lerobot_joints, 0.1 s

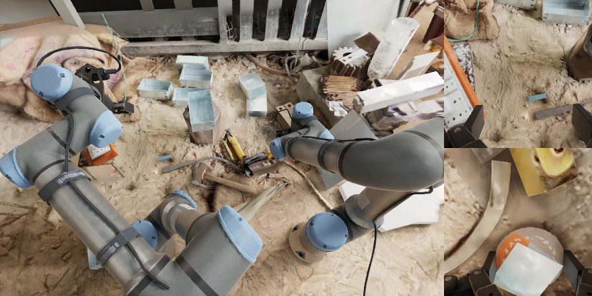R joints -70 -95 -134 -49 85 -70, 391 -333 20, -10 -13 -99, 99 -2 -10, 69. L joints -45 -53 -112 -84 71 39, 371 371 408, 46 2 -89, 3 -100 0, 88. Camera -146 21 1004, 52 0 -85, -4 -100 -3
{"right_j1.pos": -70.5, "right_j2.pos": -95.3, "right_j3.pos": -133.7, "right_j4.pos": -49.1, "right_j5.pos": 85.0, "right_j6.pos": -70.0, "right_grip.pos": 79, "left_j1.pos": -44.6, "left_j2.pos": -53.4, "left_j3.pos": -112.0, "left_j4.pos": -83.8, "left_j5.pos": 71.3, "left_j6.pos": 39.2, "left_grip.pos": 100}

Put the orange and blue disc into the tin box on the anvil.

{"right_j1.pos": -70.7, "right_j2.pos": -94.5, "right_j3.pos": -133.9, "right_j4.pos": -51.1, "right_j5.pos": 83.5, "right_j6.pos": -70.0, "right_grip.pos": 67, "left_j1.pos": -44.6, "left_j2.pos": -53.4, "left_j3.pos": -112.0, "left_j4.pos": -83.8, "left_j5.pos": 71.3, "left_j6.pos": 39.2, "left_grip.pos": 100}
